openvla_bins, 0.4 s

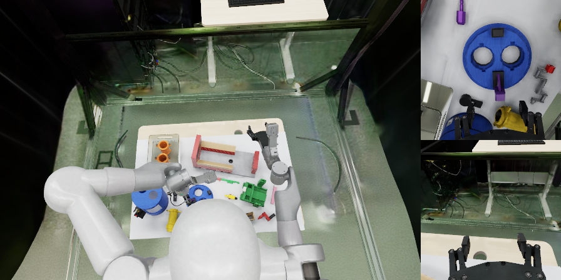R 216 -58 1139, -18 -73 66, 98 -19 6, 70. L -105 256 1131, 5 43 90, 43 80 -41, 68. Camera 1229, -2 -43 -90

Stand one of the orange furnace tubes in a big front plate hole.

128 128 128 128 128 128 255 93 64 141 146 141 95 250
